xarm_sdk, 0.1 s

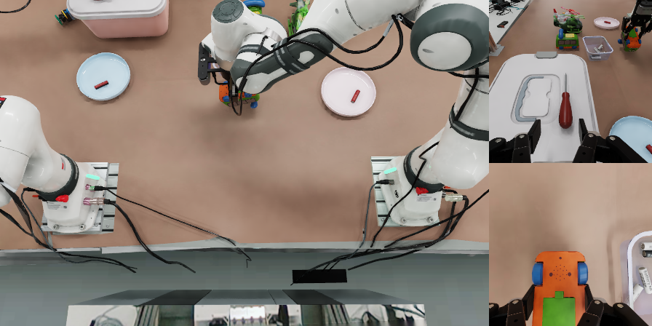R 281 16 89, 0 0 -100, 100 -2 0, 61. L 600 503 216, 1 -77 -64, -100 -1 0, 52. Camera -242 -14 1030, 28 0 -96, -2 -100 -1
right.set_servo_cartesian([280.7, 15.8, 88.6, -179.8, -0.2, 88.6])
right.set_gripper_position(584)
left.set_servo_cartesian([600.1, 503.4, 216.0, -179.8, -50.5, -89.8])
left.set_gripper_position(501)

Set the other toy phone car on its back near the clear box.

right.set_servo_cartesian([281.8, 14.7, 69.8, -179.8, -0.1, 87.3])
right.set_gripper_position(206)
left.set_servo_cartesian([597.2, 485.2, 199.2, -179.8, -50.5, -89.7])
left.set_gripper_position(496)
